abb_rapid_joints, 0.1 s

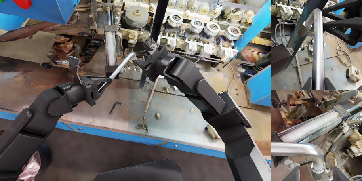R joints -58 22 43 -101 -42 -3 64, 549 -24 357, 73 53 -43, 67 -70 26, 36. L joints 56 -47 -50 108 101 5 -36, 478 98 344, 45 -86 -26, -70 -52 49, 14. Camera 230 88 766, 42 -16 -89, -18 -98 9
T_ROB_R: MoveAbsJ [-58.3,22.2,43.0,-101.5,-41.8,-3.2,64.3], vmax, fine, tool0;
T_ROB_R: g_MoveTo 36.5;
T_ROB_L: MoveAbsJ [56.2,-47.1,-50.2,107.6,101.1,5.1,-36.3], vmax, fine, tool0;
T_ROB_L: g_MoveTo 13.7;

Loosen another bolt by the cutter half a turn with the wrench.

T_ROB_R: MoveAbsJ [-58.6,21.5,43.5,-99.4,-41.4,-2.7,63.3], vmax, fine, tool0;
T_ROB_R: g_MoveTo 37.5;
T_ROB_L: g_MoveTo 0.0;
